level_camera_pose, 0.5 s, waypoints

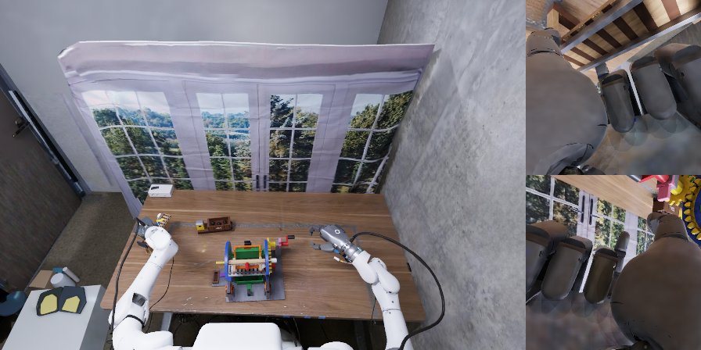R 204 1077 656, -48 81 33, 4 39 -92, 29, tips -72 -142 226, -70 -179 228, -35 -148 128, -15 -150 123, 1 -156 117. L -555 1192 787, 7 98 21, -95 0 30, 47, tips -62 143 221, -62 202 222, -27 155 120, -5 155 118, 13 161 109. Camera 1312, -1 71 70, 100 1 0
R551769414452581533504539408029t500500500i500500500m500500500r500500500l500500500 L361798447507598521405500530047t500500500i500500500m500500500r500500500l500500500

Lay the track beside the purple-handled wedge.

R551769414452581533504539408030i500501500 L376797436513597519416501554000
